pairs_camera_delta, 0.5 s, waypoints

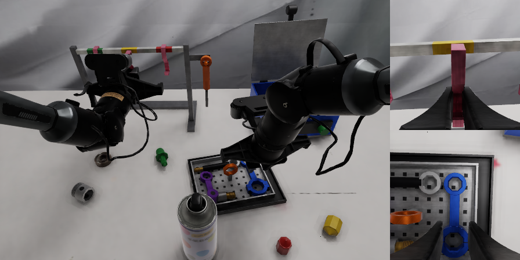R 127 71 532, -1 54 84, 98 -15 11, 24. L -146 -134 606, 6 -63 78, 100 3 -5, 9. Camera 480, -5 -73 -68

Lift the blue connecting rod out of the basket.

R: position x=+0 y=+0 z=+1 rotation rx=-0.1 ry=+0.0 rz=+0.0 grip=-1 | L: position x=-2 y=-7 z=-4 rotation rx=+0.2 ry=+0.7 rz=-1.4 grip=-9
